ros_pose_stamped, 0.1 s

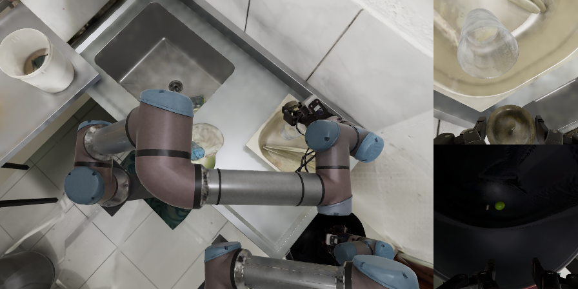R 438 -549 644, -17 24 -96, -98 -4 17, 49. L 645 -35 1056, 19 68 -71, -83 49 25, 62. Camera 264 -24 1893, 13 12 -98, 66 -75 0
right_pose: {position: {x: 0.4378, y: -0.5490, z: 0.6441}, orientation: {x: -0.707, y: 0.691, z: 0.147, w: 0.025}}
right_gripper: {position: 0.0490}
left_pose: {position: {x: 0.6449, y: -0.0346, z: 1.0563}, orientation: {x: -0.417, y: 0.825, z: 0.284, w: 0.256}}
left_gripper: {position: 0.0625}

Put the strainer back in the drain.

right_pose: {position: {x: 0.4379, y: -0.5489, z: 0.6440}, orientation: {x: -0.707, y: 0.692, z: 0.147, w: 0.025}}
right_gripper: {position: 0.0489}
left_pose: {position: {x: 0.6217, y: 0.0600, z: 1.0606}, orientation: {x: -0.422, y: 0.829, z: 0.268, w: 0.251}}
left_gripper: {position: 0.0221}
